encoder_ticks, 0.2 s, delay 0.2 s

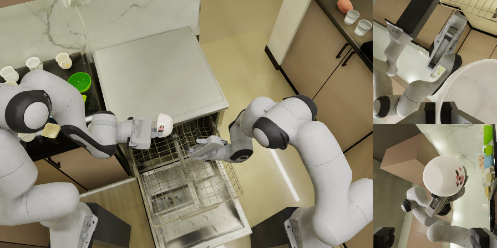R joints 35 60 3 -119 123 60 -44, 309 -2 78, -5 85 53, -4 53 -85, 78. L joints 10 22 -34 -149 -112 109 6, 334 133 154, 6 -100 -6, 84 8 -54, 5. Camera -155 1 1207, 45 2 -89, 3 -100 -1
2447,2728,2078,696,3452,2736,1544,78,2167,2297,1666,352,777,3290,2113,5

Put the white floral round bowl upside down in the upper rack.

2445,2884,2148,900,3474,2682,1535,78,2202,2353,1632,259,687,3117,2073,0
